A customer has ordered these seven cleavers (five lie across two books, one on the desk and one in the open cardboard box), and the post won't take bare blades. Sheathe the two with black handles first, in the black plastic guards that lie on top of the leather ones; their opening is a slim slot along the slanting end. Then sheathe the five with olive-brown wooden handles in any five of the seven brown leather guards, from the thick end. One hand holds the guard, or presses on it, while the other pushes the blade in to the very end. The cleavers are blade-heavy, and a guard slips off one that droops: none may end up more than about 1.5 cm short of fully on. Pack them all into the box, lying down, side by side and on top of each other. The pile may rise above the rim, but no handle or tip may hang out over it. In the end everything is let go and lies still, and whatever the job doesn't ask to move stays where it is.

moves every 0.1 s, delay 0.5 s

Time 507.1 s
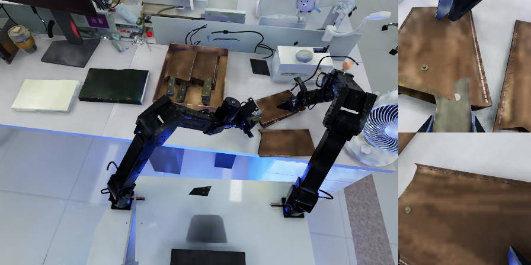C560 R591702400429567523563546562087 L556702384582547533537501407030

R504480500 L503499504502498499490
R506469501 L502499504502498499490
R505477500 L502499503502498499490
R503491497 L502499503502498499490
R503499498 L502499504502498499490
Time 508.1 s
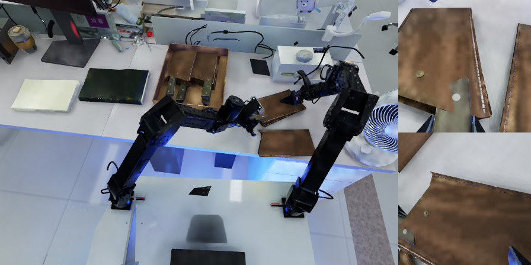C560 R592694401430568523564545563087 L558702385582547533537501407030

R504499499 L502499503502498499490
R503499499 L502499503502498499490
R503499499 L502499504502498499490
R503499499 L502498504502498499490
R503499499 L502499503502498499490
R507480498 L506478507507498494490
R510461497502500498500 L510456510511497488490
R512446493507500496500 L503439512512495485490
R513441489511500493500 L495426515511493483490
R513442488514499491500 L489425517509491484490
R513446489515499491500 L485432517508491486490
R510460491511499492500 L486451515506492490490
R507470493508500494500 L489464511504493493490
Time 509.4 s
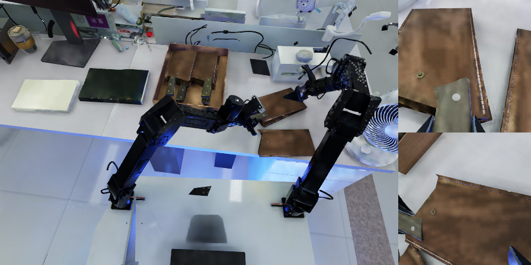C560 R594687401431569523564543563087 L559700386583545534537502407030

R504486496504500497500 L495481507502495496490
R502495498 L499492503501497499490
L500494503502497499490
L501491503503497498490
L501487504504497496490
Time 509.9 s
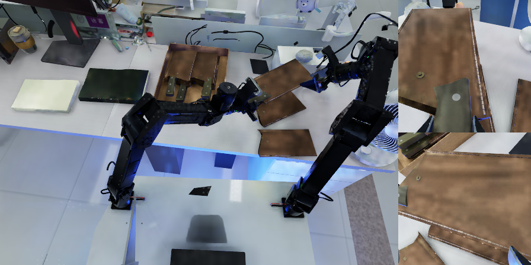C560 R601659397439569539568520570087 L554675390586526544544504410030

L501487505504497496490
L501486506504497496490
L501485506504497496490
L501485506504497496490
L501485506504497496490
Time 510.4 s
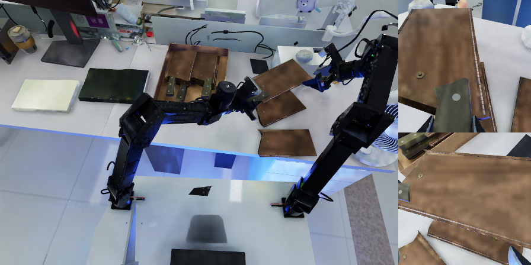C560 R601657396440569541568517571087 L553675390585529544545504411030

L501486506504497496490
L501486505504497496490
L501486505504497496490
L501487505503497496490
L501488505503498497490
L501488505503498497490
L501488504503498497490
L502488504503498497490
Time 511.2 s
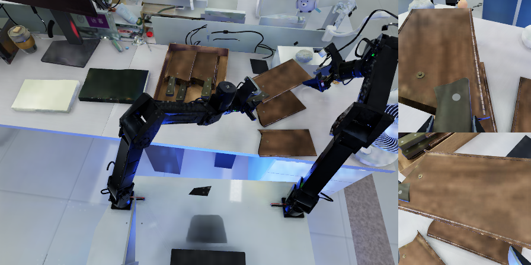C560 R602657396440569541568517571087 L553675390585529544545504411030

L501488504503498497490
L501488504503498497490
L501488504503498497490
L501488504503498497490
L501489504503498497490
L501489504503498497490
L501491503502498497490
L501493502
L501494501
L501495501
L501495501
L500495501
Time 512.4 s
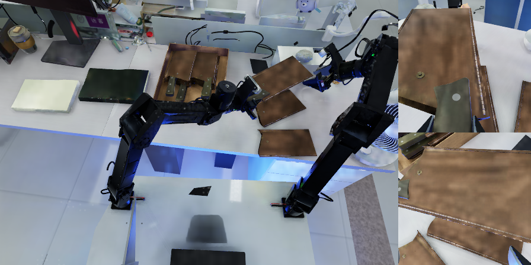C560 R602657396441569541568517571087 L553674390585527546546505411030

L500495501
L500495501
L500495501
L500495502
L500496501
L500497500
L500498500
L500498500
L500498500
hold
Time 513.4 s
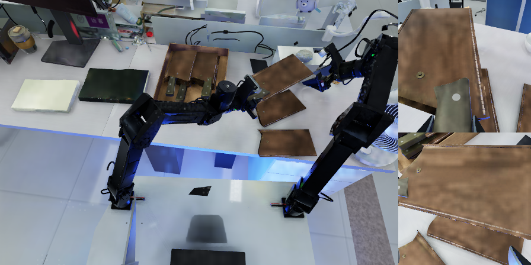C560 R602657396441569541568517571087 L553673391585525547547505412030

hold
L489501506499495500490
L478503511498491500490
L464505521498484501490
L453505531498478501490
L447505535498474501490
L446505534498474501490
L446510531496475503490
L445515529495476504490
L445516528495475504490
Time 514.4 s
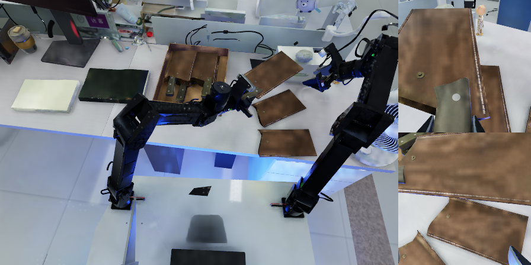C560 R602657396441569541568517571087 L545673393578526556557504418030

L444515528495474504490
L443521529495474505490
L442529529494475505490
L450543526491479505490
L458555523489483506490
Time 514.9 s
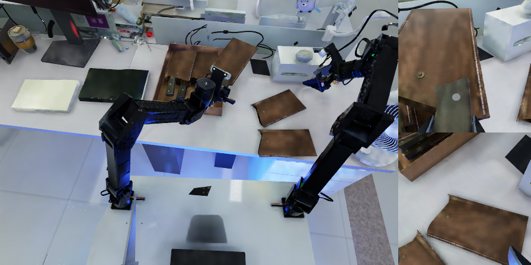C560 R602657396441569541568517571087 L521674407550530581585503447030

L476547515486491506490
L490532509485496504490
L496532500483499505490
L493545493479500508490
L490544490482500509518
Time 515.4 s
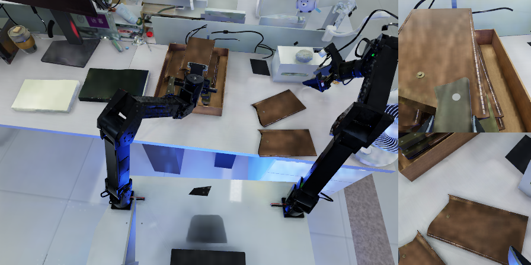C560 R602657396441569541568517571087 L498683419517536592598504481030

L489540488485499507518
L489538487487499507515
L489537488488499508500
L489536488489499508500
L489536488489499508500
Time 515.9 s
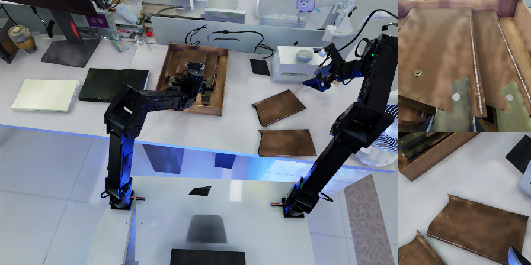C560 R602657396441569541568517571087 L496690424512551585599505484031

L489536488489499508500
L488529485487500509500
L487521482485500509500
L487505482486500509500
L488491486489499508500
L491499489492499507500
L491517490492500507500
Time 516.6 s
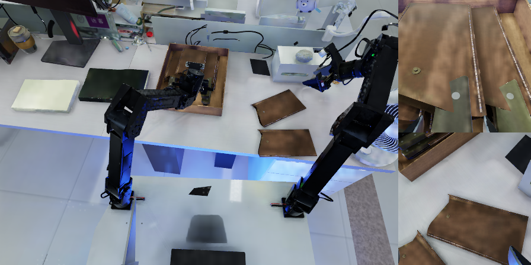C560 R602657396441569541568517571087 L496691424512552584599503483047

L490529490490500508500
L491530490490500507500
L492530489490500507500
L492529489490500507500
L491529490490499507500
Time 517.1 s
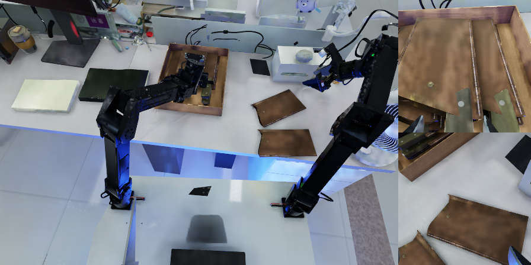C560 R602657396441569541568517571087 L495680422512555583598504483047

L491529490490499507500
L491529490491499507500
L492529490491500507500
L491529490491500507500
L491529490491499507500
L492529490490499507500
L492528490491499507500
L491528490491499507500
L500500500500500500500
hold
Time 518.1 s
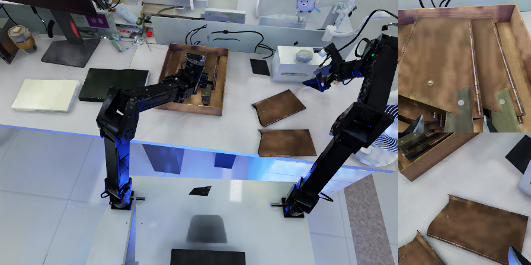C560 R602657396441569541568517571087 L495680422512555583598504483047

L498508497497500502500
L495522493493500505500
L494528492491500506500
L494528492491500506500
L491518483493500505500
L487507474495499503500
L480502458496499503500
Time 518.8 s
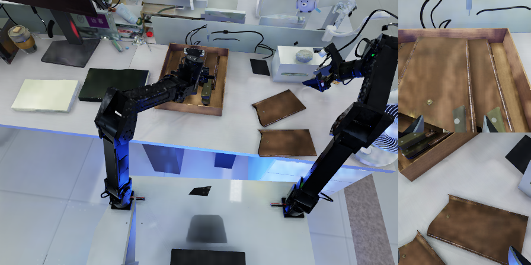C560 R602657396441569541568517571087 L497674424515548587599501483047

L473504447495499504500
L470509444493499505500
L470511445493499506500
L475515455493499506500
L480517466493499506500
L487523481491499507500
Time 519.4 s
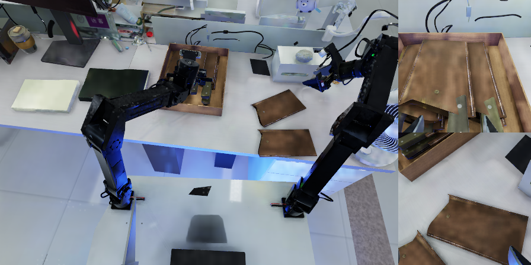C560 R602657396441569541568517571087 L493667414517544588598498482047

L491528490490498508500
L493532494490499509500
L493530495491499508500
L494529495491499508500
L494529495491499508500
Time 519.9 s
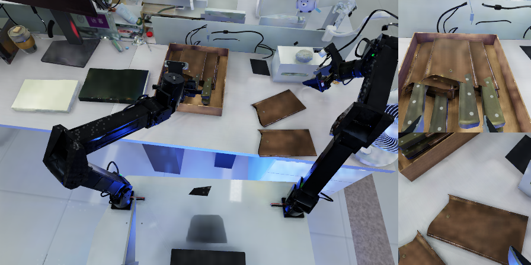C560 R602657396441569541568517571087 L485658395519539590598495481047

L494529495491499508500
L494529495491499508500
L494529495491499508500
L494529495491499508500
L494529495491499508500
L494523495493499507500
L496515497495500504500
L497509498497500502500
L499507498
L499507498
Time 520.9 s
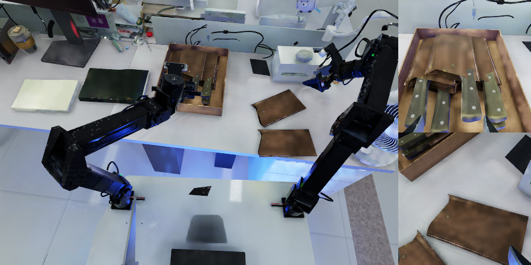C560 R602657396441569541568517571087 L484661394518542589598497482047

L499507498
L499507498
L499507498
L500505499
L500503500
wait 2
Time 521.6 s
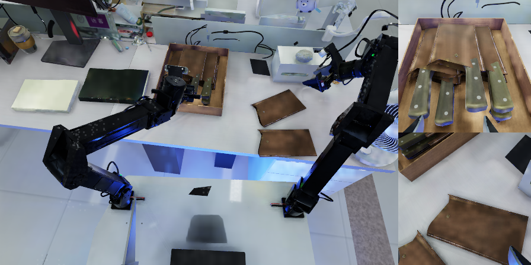C560 R602657396441569541568517571087 L483664393516546587598499483047

hold
hold
hold
hold
hold
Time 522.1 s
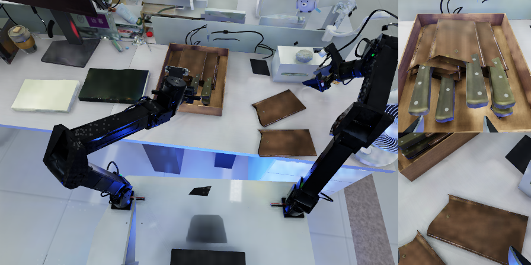C560 R602657396441569541568517571087 L483665393516548587598500482047

hold
hold
hold
hold
hold
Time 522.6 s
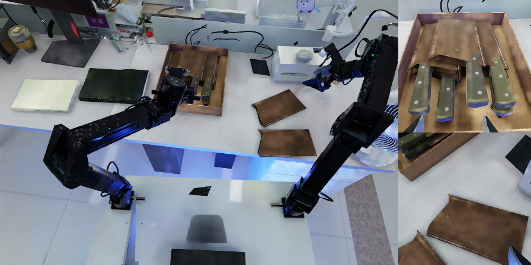C560 R602657396441569541568517571087 L483665393515548586598500482047

hold
hold
hold
hold
hold
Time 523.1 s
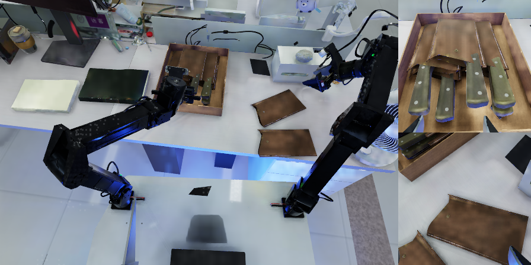C560 R602657396441569541568517571087 L483665393515548586598500482047

done
